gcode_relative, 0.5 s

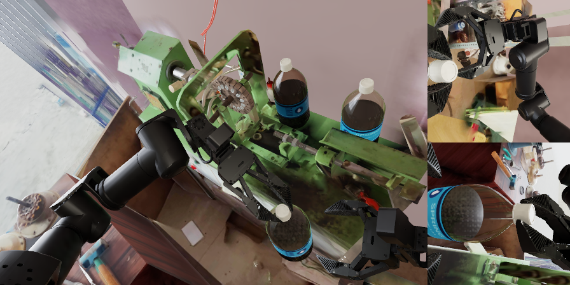R 379 -58 268, -15 88 -44, 99 17 0, 95. L 366 -2 361, -28 -87 -40, -95 31 0, 30. Camera 210 -136 961, 34 49 -80, 49 -82 -30

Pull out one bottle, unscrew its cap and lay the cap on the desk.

T1 G91 G1 X-12.9 Y63.0 Z-31.8
T2 G91 G1 X0.0 Y0.0 Z0.0 A0.0 B0.0 C0.0 S0.0
